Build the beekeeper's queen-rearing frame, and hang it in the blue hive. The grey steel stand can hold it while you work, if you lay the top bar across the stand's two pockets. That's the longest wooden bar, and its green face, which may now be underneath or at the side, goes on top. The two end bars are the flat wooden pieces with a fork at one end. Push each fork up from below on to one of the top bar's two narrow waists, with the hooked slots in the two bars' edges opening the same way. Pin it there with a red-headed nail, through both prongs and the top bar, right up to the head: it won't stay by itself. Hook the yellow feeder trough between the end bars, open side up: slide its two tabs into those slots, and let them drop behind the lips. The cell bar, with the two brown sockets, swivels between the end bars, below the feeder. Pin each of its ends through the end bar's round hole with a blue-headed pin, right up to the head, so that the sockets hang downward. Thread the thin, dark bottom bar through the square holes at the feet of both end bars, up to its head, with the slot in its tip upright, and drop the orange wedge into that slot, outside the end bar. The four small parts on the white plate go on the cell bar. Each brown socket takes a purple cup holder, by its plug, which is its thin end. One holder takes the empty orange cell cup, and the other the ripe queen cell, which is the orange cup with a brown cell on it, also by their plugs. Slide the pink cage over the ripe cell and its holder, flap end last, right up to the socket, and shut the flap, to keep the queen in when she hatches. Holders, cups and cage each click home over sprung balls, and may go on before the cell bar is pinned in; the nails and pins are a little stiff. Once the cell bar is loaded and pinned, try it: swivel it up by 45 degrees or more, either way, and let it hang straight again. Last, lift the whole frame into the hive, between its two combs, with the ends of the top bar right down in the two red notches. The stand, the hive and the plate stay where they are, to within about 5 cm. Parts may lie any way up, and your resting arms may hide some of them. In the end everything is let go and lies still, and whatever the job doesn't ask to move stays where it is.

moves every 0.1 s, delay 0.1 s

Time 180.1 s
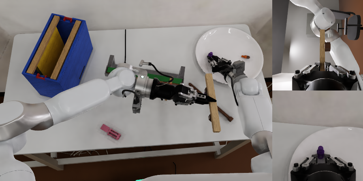C566 R585767414472551581595503530019e594687274 L560685323597500477500600499014e416661292

hold
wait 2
R499485499
R499470498
R499460484503497501490
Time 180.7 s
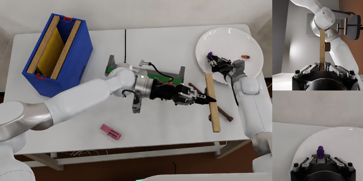C566 R584764414472552581595504530019e596687271 L560685323597500477500600499014e416661292

R500461468505495501490
R500468455505494500490
R499469451505494500490
R497469450505494500490
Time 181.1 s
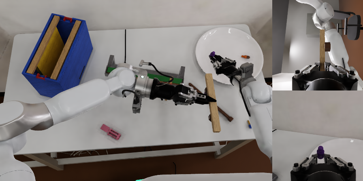C566 R581748402465546582593504538019e609688254 L560685323597500477500600499014e416661292

R497470450505493500490
R496470451506493501490
R496469451505493501490e523483454
R495470451504493500490
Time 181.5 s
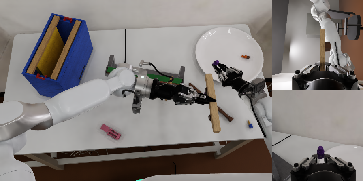C566 R579735383456538582589502546019e621683235 L560685323597500477500600499014e416661292

R495468452505493501490
R494470451505493501490
R494472451505493500490
R492472450504492500490
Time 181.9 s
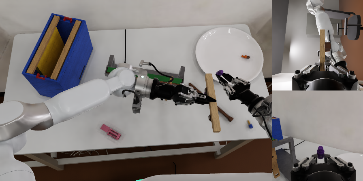C566 R576721365448529580584500555019e629673220 L560685323597500477500600499014e416661292

R493472450504492500490
R493478456502492499490e512466472
R493486461500492498490e508471478
R493485465500492498490
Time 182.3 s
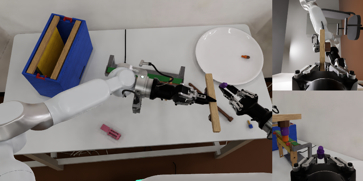C566 R574710347439525575577497564019e635660208 L560685323597500477500600499014e416661292

R496492478499495498490
R494495478497493497490
R490494470496490496490
R490493470496490495490
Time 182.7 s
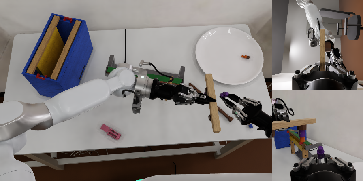C566 R571705335431529566568496573019e637651202 L560685323597500477500600499014e416661292

R486495470495491494490
R481494470494491494490
R479493471494491495490
R487496482496495497490
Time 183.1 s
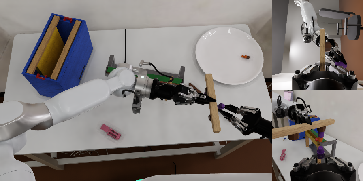C566 R566704324427539556559496580019e638646199 L560685323597500477500600499014e416661292

R490496486497496498490
R489497485497496497490
R488496486497496497490
R490497488498497498490
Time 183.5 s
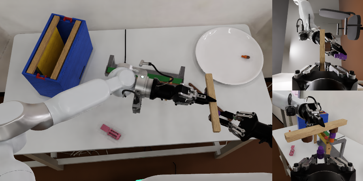C566 R561703318426545549554498584019e638644197 L560685323597500477500600499014e416661292

R492497491498497499490
R494498493498498499490
R495498494499498499490
R494498494499498499490
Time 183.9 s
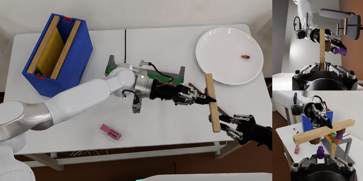C566 R559702314425548545551499586019e638643196 L560685323597500477500600499014e416661292

R494498494498498499490
R494498494499498499490
R496498496
R498499498
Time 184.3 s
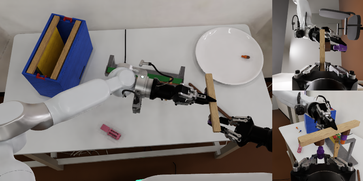C566 R557701312425550543549500587019e638643195 L560685323597500477500600499014e416661292

hold
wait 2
R499497500
R498494500
R498493500
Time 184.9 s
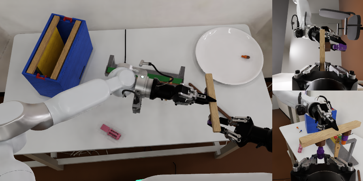C566 R557701312425550543549500587019e638643195 L560685323597500477500600499014e416661292

R499493500
R499496500
hold
hold
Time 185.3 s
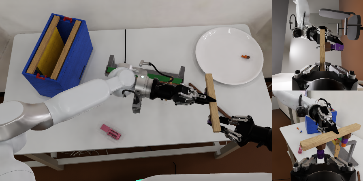C566 R556699312425550543549500587019e637643195 L560685323597500477500600499014e416661292

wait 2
R500500501
R499498502
R499496502
R499494501
R499493501
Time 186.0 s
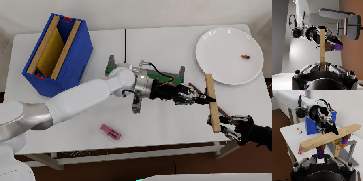C566 R556698312425550543549500587019e637643195 L560685323597500477500600499014e416661292

R499493500
R500493500
R500494500
R500495501
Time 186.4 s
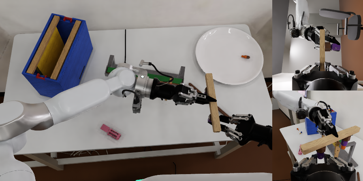C566 R556696312425550543549500587019e637643194 L560684323597499477500600499014e416661292

R499496501
R499496501
R499495500
R499494500
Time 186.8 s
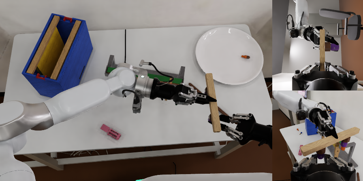C566 R556695312425550543549500587019e637643194 L560684323597500477500600499014e416661292

R499495500
R499495501
R499496501
R499496501
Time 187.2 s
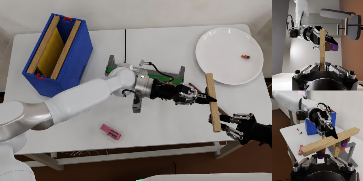C566 R556694312425551542549500587019e637643194 L560684323597499477501600499014e416661292

R499495501
R499495501
R498496502
R498497502 L500502500
R499498500 L500503499
R500500500 L500504499
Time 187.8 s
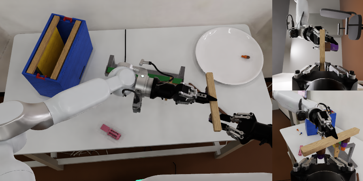C566 R556694312425550543549500587019e637643194 L560683323597499477501600499014e416661292

L500504499
L500504499
L500504499
L500504499
L500504499
L500504499
L500504499
L500504499
L500504499
L500504499
L500504499
R500500500500500500515 L500504499
R500500500500500500515 L500504499
R500500500499500500513 L500504499
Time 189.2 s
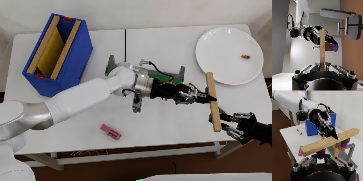C566 R556694312425550543549500587025e637643194 L560684323597499477501600499014e416661292

hold
hold
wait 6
R510494494
R520487488
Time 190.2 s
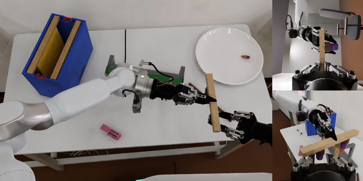C566 R556693312424550542549501587033e637644194 L560684323597499477500600499014e416661292

R529496502500506499532
R533509517500512499531
R525512515499510499522 L500496500
R519515517498509500506 L500496500
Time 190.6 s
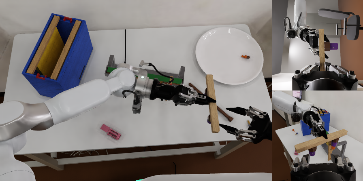C566 R565691314428550547555500584061e635645190 L560685322597501477499600499014e416661292

R519519524498511499500 L500496500
R521523526498511499500 L500497500
R512515515499506499500 L500498500
R513515516499507499500
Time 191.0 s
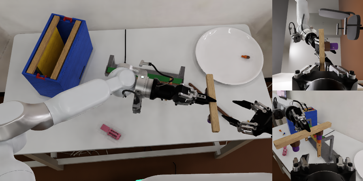C566 R572697322435551556566501576064e636646192 L560685323597500477500600499014e416661292

R517518523499510499500
R520523526498511499500
R513515516498507499500
R513514516498507499500
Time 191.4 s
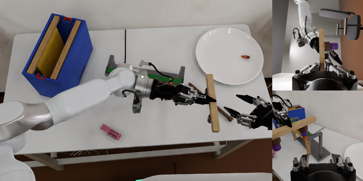C566 R577703331442552563574502567064e637646197 L560685323597500477500600499014e416661292

R518518523499510499500
R520523526498511498500
R512515515499506499500
R512514516499506499500
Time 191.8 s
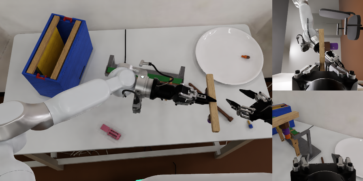C566 R582709340451553569582503557064e639646203 L560685323597500477500600499014e416661292

R518519522498510499500
R520522526498510498500
R513513516499506498500e502504514
R514513517499506498500e500508513
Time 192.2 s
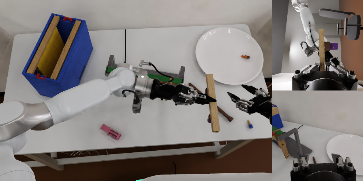C566 R588715348459555573588504547064e641645210 L560685323597500477500600499014e416661292

R518517523499510499500
R521521527499511499500
R512510518500507499500
R512511518500507499500
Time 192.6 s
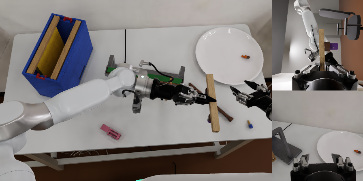C566 R593721356468556576593503536064e640651216 L560685323597500477500600499014e416661292

R517517523499510499500
R520521527499512500500
R510511518500507500500
R510513518499507500500
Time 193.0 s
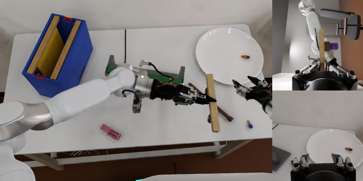C566 R599726365478557579597503525064e636661220 L560685323597500477500600499014e416661292

R517518523499510499500
R518521527499511500500
R509514517499507500500
R510513518499507500500
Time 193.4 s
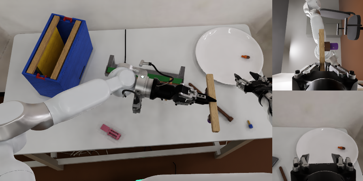C566 R604732373488558580599503513064e631671226 L560685323597500477500600499014e416661292

R516518522499509499500e489515522
R518523526499511499500e486517527
R510515516499507500500
R509513517499507500500
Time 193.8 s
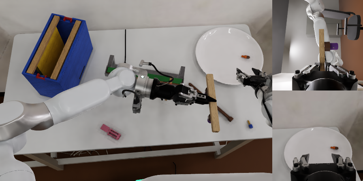C566 R610738382498559581600502501064e627677234 L560685323597500477500600499014e416661292

R516518522498510499500
R516523526498511500500
R507515517499507500500
R508515516499507499500e489505521
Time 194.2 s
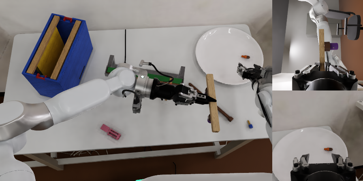C566 R616744391508560579599502488064e619683244 L560685323597500477500600499014e416661292

R515519521498509499500e485505528
R516521523498510499500
R509513517499507499500
R504513514499505500500
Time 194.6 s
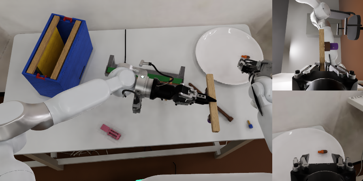C566 R621749398518561577597501477064e614685252 L560685323597500477500600499014e416661292

R508512513499505500500
R508512511498505499500
R506510509499505499500
R504509507499504499500
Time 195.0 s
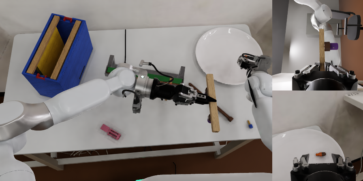C566 R624752403523562575595501470064e609686258 L560685323597500477500600499014e416661292

R503509505499503499500
R503508504
R503508504499502499500e497497510
R503508504498502499500e497496510
